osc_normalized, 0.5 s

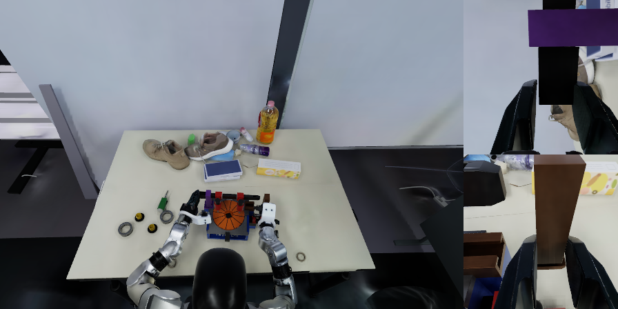R 407 -148 112, 95 1 -31, 1 -100 -1, 20. L 409 126 160, 97 -25 0, 0 1 -100, 26. Camera -84 -17 987, 66 2 -75, 7 -100 3

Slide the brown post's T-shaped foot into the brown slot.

[0.002, 0.002, -0.001, 0.000, 0.000, 0.000, 1.00, 0.000, 0.000, 0.000, 0.000, 0.000, 0.000, 1.00]
